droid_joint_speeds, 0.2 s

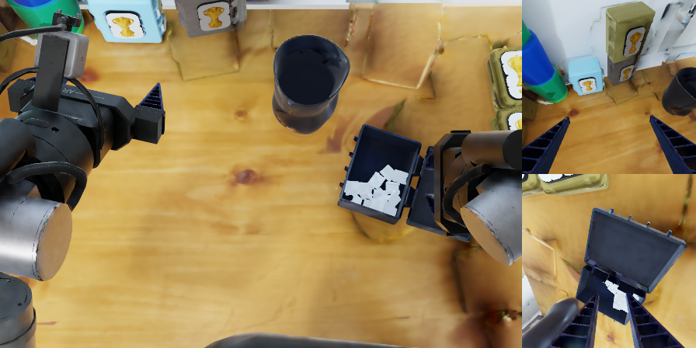R joints -26 -41 24 -115 -37 88 35, 384 -198 90, 31 4 -95, -94 -11 -32, 36. L joints -9 8 7 -137 14 84 92, 439 209 222, 79 -14 -59, -15 -99 3, 103. Camera 144 13 926, 27 2 -96, 8 -100 0

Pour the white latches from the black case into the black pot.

[-0.41, 0.23, -0.23, 0.95, -0.53, -0.03, -0.15, 0.70, 0.00, 0.00, 0.00, 0.00, 0.00, 0.00, 0.00, 0.00]
